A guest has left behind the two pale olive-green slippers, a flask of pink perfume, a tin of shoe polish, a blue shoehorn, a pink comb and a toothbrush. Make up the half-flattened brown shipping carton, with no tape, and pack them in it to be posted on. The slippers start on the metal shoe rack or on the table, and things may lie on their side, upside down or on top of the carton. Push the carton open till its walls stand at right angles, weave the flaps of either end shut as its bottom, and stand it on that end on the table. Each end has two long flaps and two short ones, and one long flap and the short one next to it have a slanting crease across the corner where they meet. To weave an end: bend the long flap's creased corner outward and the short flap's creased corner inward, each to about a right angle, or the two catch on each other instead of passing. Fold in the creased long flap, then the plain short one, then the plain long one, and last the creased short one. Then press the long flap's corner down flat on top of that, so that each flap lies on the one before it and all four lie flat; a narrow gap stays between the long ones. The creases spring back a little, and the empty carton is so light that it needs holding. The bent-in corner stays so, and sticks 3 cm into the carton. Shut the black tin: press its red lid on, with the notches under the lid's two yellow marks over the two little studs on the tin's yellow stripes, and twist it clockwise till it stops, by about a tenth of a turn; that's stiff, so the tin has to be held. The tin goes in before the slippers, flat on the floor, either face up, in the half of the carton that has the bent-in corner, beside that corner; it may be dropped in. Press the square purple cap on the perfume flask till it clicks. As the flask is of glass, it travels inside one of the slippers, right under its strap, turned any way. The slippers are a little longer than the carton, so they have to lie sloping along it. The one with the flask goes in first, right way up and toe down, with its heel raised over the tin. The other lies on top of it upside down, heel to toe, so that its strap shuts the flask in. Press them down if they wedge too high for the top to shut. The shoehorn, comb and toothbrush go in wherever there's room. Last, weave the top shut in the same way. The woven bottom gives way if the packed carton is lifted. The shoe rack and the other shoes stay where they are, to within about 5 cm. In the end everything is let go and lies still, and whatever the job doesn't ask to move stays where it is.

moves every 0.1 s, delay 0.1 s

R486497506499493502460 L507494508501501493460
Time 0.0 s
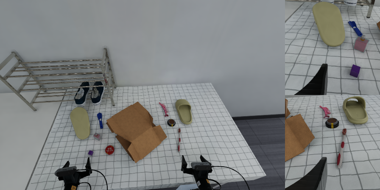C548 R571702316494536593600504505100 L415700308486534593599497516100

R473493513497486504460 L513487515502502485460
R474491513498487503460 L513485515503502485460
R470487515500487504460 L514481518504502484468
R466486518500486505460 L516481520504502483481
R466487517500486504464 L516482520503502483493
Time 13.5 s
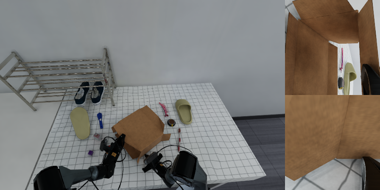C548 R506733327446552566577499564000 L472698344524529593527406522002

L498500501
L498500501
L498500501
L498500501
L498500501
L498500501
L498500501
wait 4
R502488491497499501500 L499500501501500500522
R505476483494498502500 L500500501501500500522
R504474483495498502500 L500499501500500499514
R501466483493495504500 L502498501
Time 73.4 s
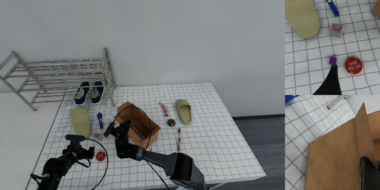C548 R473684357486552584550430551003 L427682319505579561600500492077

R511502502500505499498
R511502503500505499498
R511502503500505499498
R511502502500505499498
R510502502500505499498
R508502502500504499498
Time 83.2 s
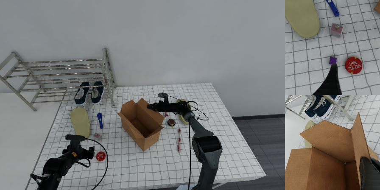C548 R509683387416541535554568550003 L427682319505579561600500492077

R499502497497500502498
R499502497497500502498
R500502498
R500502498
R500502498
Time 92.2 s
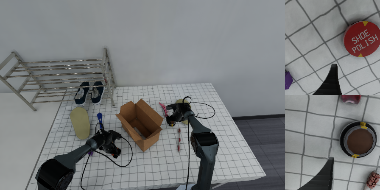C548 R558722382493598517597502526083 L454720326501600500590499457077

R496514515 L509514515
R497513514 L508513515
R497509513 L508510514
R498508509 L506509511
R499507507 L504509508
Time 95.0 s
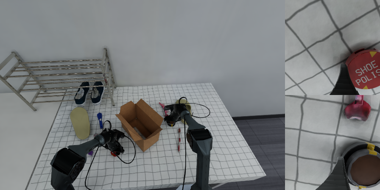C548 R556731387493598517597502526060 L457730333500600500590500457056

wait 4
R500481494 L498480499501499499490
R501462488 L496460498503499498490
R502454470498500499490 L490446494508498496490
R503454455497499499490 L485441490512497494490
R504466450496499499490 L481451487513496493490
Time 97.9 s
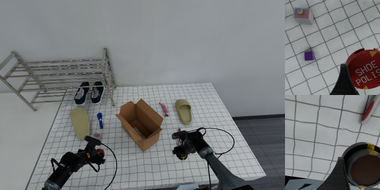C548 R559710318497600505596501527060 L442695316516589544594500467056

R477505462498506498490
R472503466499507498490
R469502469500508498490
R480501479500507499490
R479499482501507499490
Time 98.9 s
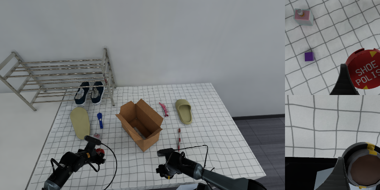C548 R535711297501600509599498513060 L442694316516588544594500467056

R455494501504504501490
R454496506503503502490
R454497509503502502490
R454500512503501502490
R455502515504500502490
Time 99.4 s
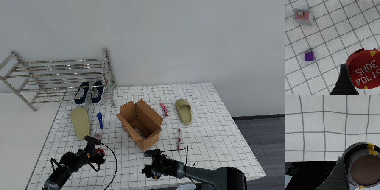C548 R517711297501599513599498510060 L442694316516588544594500467056

R456503517504499502490
R457505519503499501490
R457507519503499501490
R458509520503499501490
R459512520503499502490
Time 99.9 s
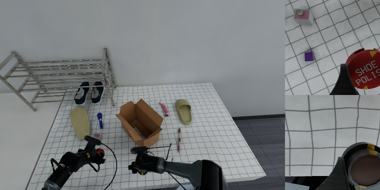C548 R500715304501599516599498512060 L442694316516588544594500467056

R460513520503499502490
R462514519503499502490
R473508514
R480510511
R484512509
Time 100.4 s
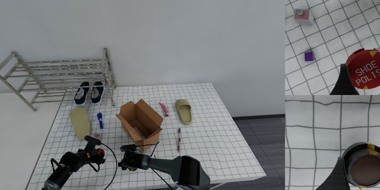C548 R487721309499598518599498513060 L442694316516588544594500467056

R484513508
R486511507501499501490
R487508507
R491503506
R493503504
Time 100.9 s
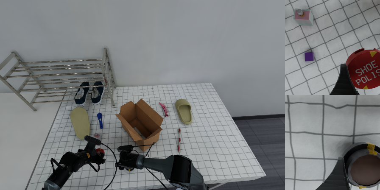C548 R483728311500598518599498514060 L442694316516588544594500467056

R495503503
R496505503
R497506503
R498507502
R500506502
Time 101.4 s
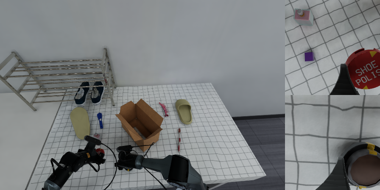C548 R482730311498598519599499515060 L442694316516588544594500467056

R501504501
R501502501
R502501501501501500521
R502501501501501500521
R501501501501500500516
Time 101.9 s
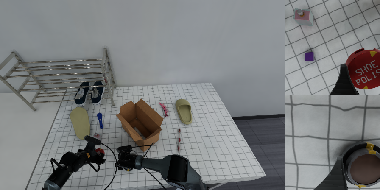C548 R482731312498598519599499514078 L442694316516588544594500467056

hold
hold
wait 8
R504485497
R508471494
R511463492
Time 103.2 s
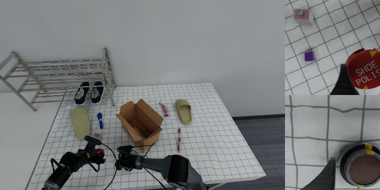C548 R482727312496598521599501514079 L442694316516588544594500467056

R521468486
R530475481
R535480478
R539485478498501498500 L510504500496499499490
R540488478 L519508500492498498490
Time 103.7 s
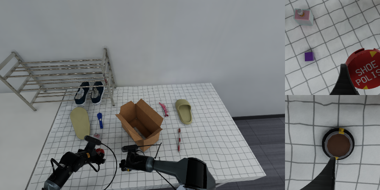C548 R493716306496598522599501515079 L442694316516588544594499466056

R541490479498500498500 L525510500488496497490
R530493484 L519510500490496498490
R532495488498497499500 L521512498490496499490
R536495490497494500500 L525516496488496500490
R542495490497492500500 L530517495486495500490
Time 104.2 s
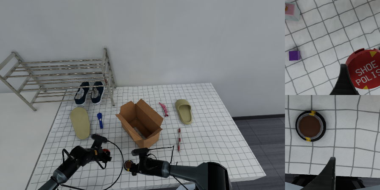C548 R508712301496598521598500519079 L451698317517593532595493470056

R529497493498494500500 L521512496490496500490
R524497499498491500500 L523515493490495502490
R524497504499487501500 L529519490488494503490
R524496505499486502500 L530520489487493504490
R521496506500484502500 L530522487488492505490
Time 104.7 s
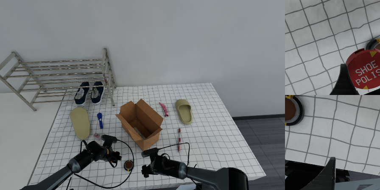C548 R521710301493598519594501533079 L463704315514597519597490478056

R518496507500483503500 L530524484488492506490
R515496508501484503500 L528524484489493507490
R513496507501485502500 L524523483491494508490
R510496507502487502500 L521521483492494507490
R509497506502488502500 L517518484494495507490
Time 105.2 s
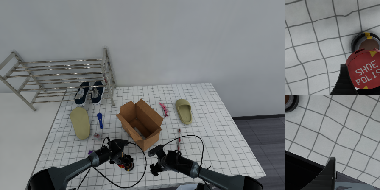C548 R528708305487597518585502552079 L475712310506600507599494487056

R507498504502490502500 L513516487495496506490
R505498503501492502500 L510513489496496505490
R502498502500495502500 L506510492497497504490
R503498503501495502500 L502507494498498503490
R504498503502494502500 L500505496498499503490
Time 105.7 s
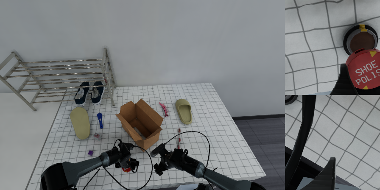C548 R531708307484597519579501562079 L479716306502600503600498491056

R505497504502493502500 L499504497
R505497504502492502500 L499504497
R505497504503492502500 L498504497
R505498503502493502500 L498504497
R502498502501496502500 L499503497
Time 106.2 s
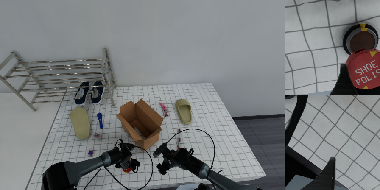C548 R534707309480596520572500570079 L480717306501600502600499492056

L499502498
R498499500
R498499500
R498499501
R498499501
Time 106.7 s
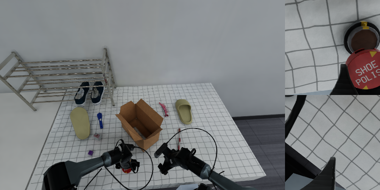C548 R534707309479596520570500571079 L479717306500600501600500492056

hold
hold
hold
hold
L502503505500499500490
L504505510500498500490
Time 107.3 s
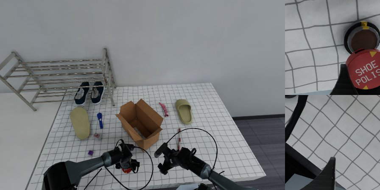C548 R534707309479596520571501571079 L479717306499600501600501492056

L506505513500497499490
L507503513501497499490
L507502512501497498490
L505504509501498498490
L503506508
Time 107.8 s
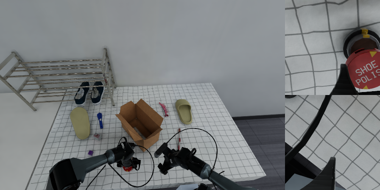C548 R534707309479596520571501571079 L480720308498600499600502494056

L503507508
L503507507
L502505505
L501502504
L501501503
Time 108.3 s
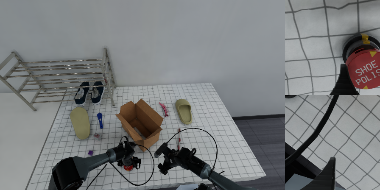C548 R534707309479596520571501571079 L481721310498600500600502496056

L501501502
L501501501
L500501501
hold
hold
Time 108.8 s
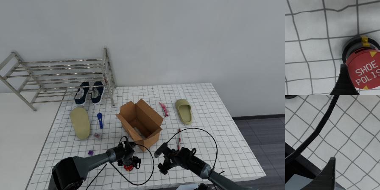C548 R534707309478596520571501571079 L481722311499600501600501496056

L500501503
L500503505
L501506505
L501508503
L501509501
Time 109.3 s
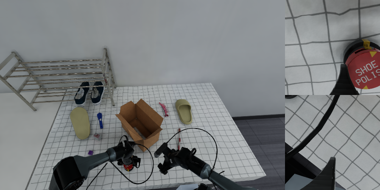C548 R534707309478596520571501571079 L481723312499600501600501496056

L501509500
L501507500
L500507500
L500508500
L500508500
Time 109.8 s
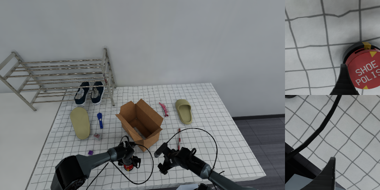C548 R534707309478596520571501571079 L481726312500600501600501495056

L500507500
L500504499
L500504499
L500504499
L500504500
L500504500
L500504500
L500503499
R505496501506499501505 L498489498
R511492502511499502505 L497474497
R514490502514498502500 L495464496
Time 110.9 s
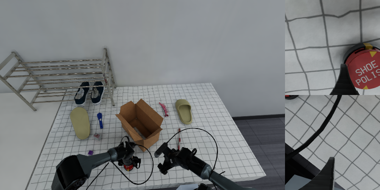C548 R534705310476594524570499571083 L481726312500600501600501495056

R516491502515498501500 L486466488
R515491504515498501500 L476474480
R513491505515499502500 L469483475500500499490
R509487511518498503500 L473482471498501492490
R506483516520497504500 L481477470496503485490
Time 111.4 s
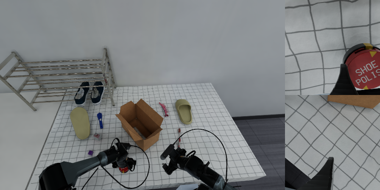C548 R539700313472586543569487571083 L472717305502600501600498495056

R502479521522496504500 L495470475497505479490
R498476524523496504500 L506467479498507477490
R495473525523495504500 L513464485501507476490
R492471525523495504500 L515463488502507475490
R490469523523493504500 L515462491505507475490
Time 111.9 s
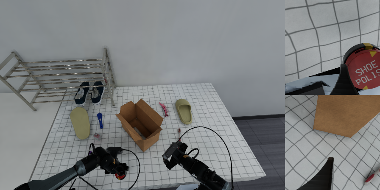C548 R536689323462566565566470569083 L472706297530595498595470488056

R488469521523492504500 L516461492506507475490
R486468517522491504500 L515460493508507476490
R485467514522490503500 L514459493510507476490
R484468509522489502500 L513458494512507477490
R483468506522488501500 L513457495513506477490
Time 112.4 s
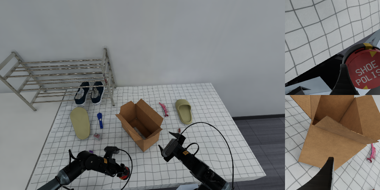C548 R530675331449540576561455565083 L477692294558581503579444476056

R481470501521487500500 L513457496514506478490
R480472498520486500500 L513457497515505478490
R479475494519485499500 L514456498516504479490
R478476491518485499500 L514455499517503479490
R477480487517484498500 L514454501518502479490
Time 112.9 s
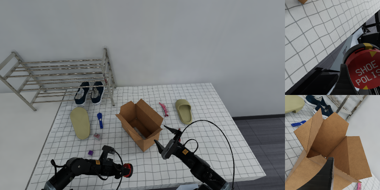C548 R522661331434517574551438560083 L482678294578561514561432459056

R477482484517483498500 L514453502518502479490
R477484480516482498500 L516452504518500479490
R477486477515481498500 L517450505518499479490
R478491473513481497500 L516449508517496480490
R479494471512480497500 L514448510517494480490
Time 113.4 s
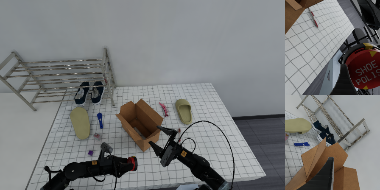C548 R512652324418502557535423553083 L488663297589536527545431443056

R481497468511480497500 L508461507512496485490
R481500467510479496500 L503473503507498490490
R484504466508480495500 L500483497503500495490
R488507469506482495500 L500488496502501497490
R491507474505485496500 L499488495502501497490
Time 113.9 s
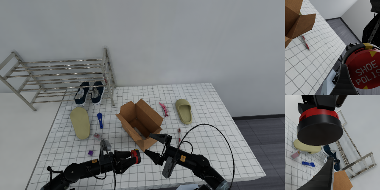C548 R505650311406499533517413547083 L490656300591524534541433439056

R494506484502491498500 L499488495502501497490
R496506487501493498500 L500489495502501497490
R497507488501494497500 L500492497
R497508487501493497500 L500494499
R498508489500494497500 L500496500
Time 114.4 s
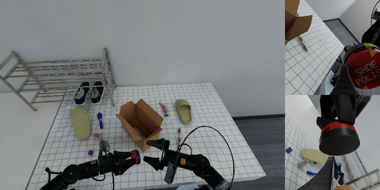C548 R503651304402500521510411544083 L490654299592521533539432437056

R499507490500494498500 L500498500
R499507491499495498500
R498507490499495498500
R498507492499496498500
R499506495498498498500
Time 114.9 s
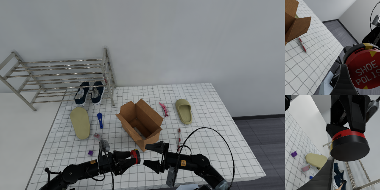C548 R503652301401501514505409542083 L490653299592521534538433437056

R499505497
R499505498
R500504499
R500504499
R500504499
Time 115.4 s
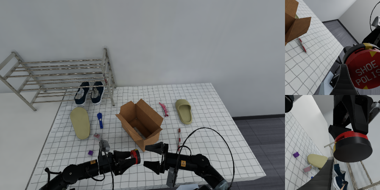C548 R503652300401502514504410543083 L490653299592521534538433437056

R500503500
R500503500
R500503500
R500502501
hold
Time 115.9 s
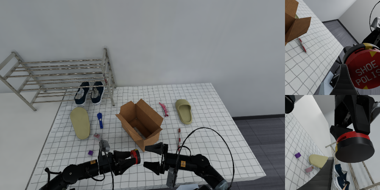C548 R503653300401503513503410544083 L490653299592521534538433437056

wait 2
R491501501
R484502502501499500500
R481502504
R483499506
R486496504
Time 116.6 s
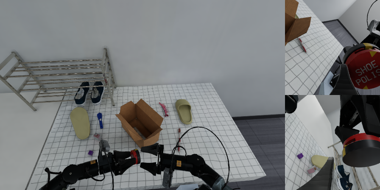C548 R498656300401505512501410544083 L490653299592521534538433437056

R488493504
R489492504
R490492504
R490492503
R490492503
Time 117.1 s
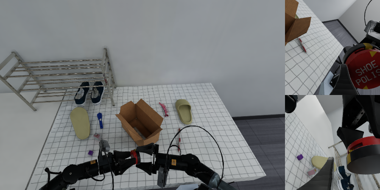C548 R494656300401505512501410544083 L490653299592521534538433437056

R492492503
R495491503
R497491502
R498492502
R498492501
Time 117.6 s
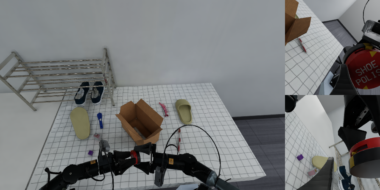C548 R492657301401506513500411545083 L490653299592521534538433437056

R498492501
R499493501
R500496500
R500498500
hold
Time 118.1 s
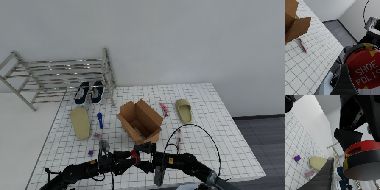C548 R491655301401504513502410544083 L490653299592521534538433437056

R500499499500500500460
R500499499500500500460
R500499500500500500460
R500500500500500500460
R500500500500500500460
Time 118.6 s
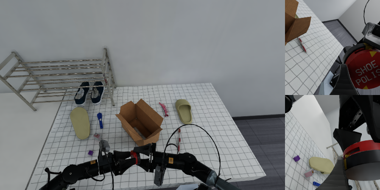C548 R491655302401504513502410544061 L490653299592521534538433437056

R500500500500500500460
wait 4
L500500500507502503490
L500500500514504505490
L500500500520505507490
L501500499522506507490
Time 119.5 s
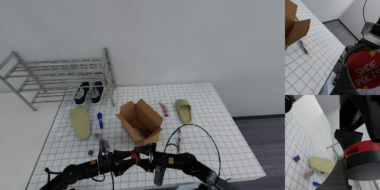C548 R491655302401504513502410544061 L490653299592521534539442429056

L501500499522506507490
L501500499522506508490
L500501500522506508490
L500501500522506508490
L501501499523506508490
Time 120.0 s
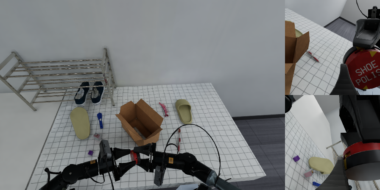C548 R491655302401504513502410544061 L490653299592521533538471412056

L501500499522506507490
L501500500522505507490
L500501500522505508490
L500501500515504505490
R500502499497500500490 L500502501512503505490
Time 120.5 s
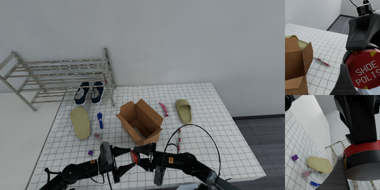C548 R491654302401504513502408540061 L490652298592520533535493406056

R500502499495500500490 L501502500511503505490
R500503499495500500490 L501502500510503505490
R500503499495500500490 L500502500510503505490
R500502499496500500490 L500501500511502505490
R500502499496500500490 L500501499511503504490
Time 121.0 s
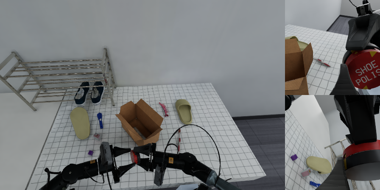C548 R491654302401504513502409540061 L490652298593520532534493406056

R500502500497500500490 L500501501511502504490
R500502500497500501490 L500501501510502504490
R500502500497500501490 L500501500509502504490
R500502500497500501490 L499500500507501503490
L499500501505501502490
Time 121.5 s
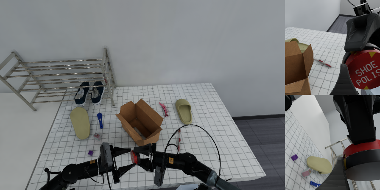C548 R491654301401504513502409541061 L490652298593520532533499405056

L499501501503500501490
L500501501
hold
hold
hold
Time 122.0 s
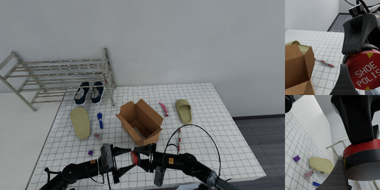C548 R491655301401504513502410544061 L490652298593521531531505405056

R500498500 L500500501497499499490
L500500501497499499490
L500500501497499499490
L500500501497499499490
L499500501497499499490
L500500501497499499531
L500500501498499499531
R500498500503500499490 L500499500497499499524
